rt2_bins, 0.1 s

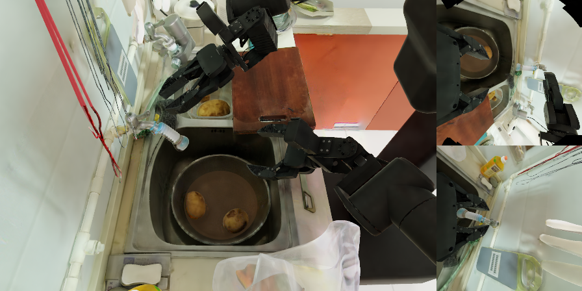R 577 63 465, 80 33 -50, 38 -93 -1, 44. L 375 116 345, 71 -44 -55, -31 -90 31, 85. Camera 461 522 957, 0 -56 -83, -100 -1 0

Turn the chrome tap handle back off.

0 124 124 130 127 128 127 140 128 128 128 128 128 128 51
